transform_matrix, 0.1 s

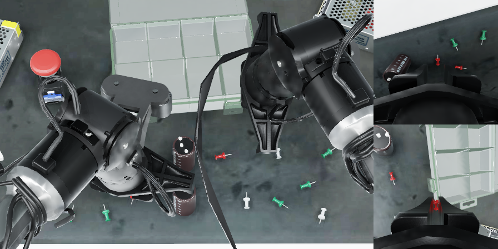R 471 -88 75, 35 16 -92, 93 -3 35, 7. L 364 59 41, 18 -10 -98, 27 96 -5, 26. Camera 0 1 853, 48 -1 -88, -1 -100 0
right matrix: -0.031 0.935 0.353 0.471 0.987 -0.028 0.159 -0.088 0.158 0.354 -0.922 0.075; gripper: 0.007
left matrix: -0.946 0.268 0.182 0.364 0.254 0.962 -0.100 0.059 -0.202 -0.048 -0.978 0.041; gripper: 0.026

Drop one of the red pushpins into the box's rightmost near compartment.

right matrix: -0.025 0.923 0.384 0.487 0.985 -0.043 0.168 -0.086 0.171 0.382 -0.908 0.076; gripper: 0.000
left matrix: -0.952 0.267 0.151 0.366 0.257 0.963 -0.081 0.059 -0.167 -0.038 -0.985 0.023
